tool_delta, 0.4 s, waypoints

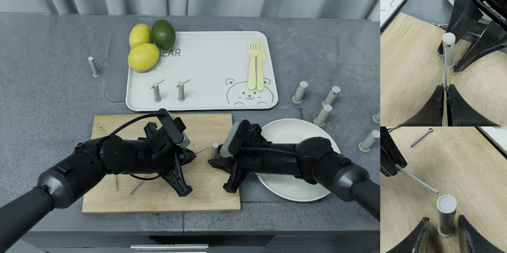R 54 669 321, -72 62 32, 41 0 91, 25. L -6 628 301, 60 72 34, 48 1 -88, 2. Camera 705, 0 86 51, 100 1 0

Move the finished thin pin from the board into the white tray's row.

R502501500500500499501 L499502500499499500498
